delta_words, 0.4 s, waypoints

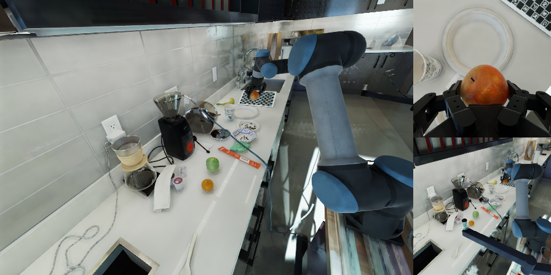R 297 415 1130, -5 97 25, 98 0 20, 65. Camera 591, -5 54 84, 100 8 0

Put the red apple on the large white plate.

R left 20 down 83 away 65 tipaway 0 close 40
